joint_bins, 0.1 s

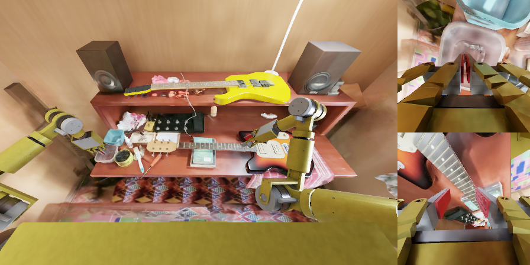R joints -62 114 -88 106 1 -115 -49, 528 -263 147, 29 41 -86, -82 57 0, 48. L joints -115 -50 121 -95 -38 89 -46, 516 577 55, 17 6 -98, 34 -94 0, 4. Torso joints 360. Base. Head 0 49. Camera 62 0 754, 66 0 -75, 0 -100 0

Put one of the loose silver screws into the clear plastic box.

128 128 128 128 128 128 128 148 130 127 129 130 129 126 128 1 128 128 128 128 128 128
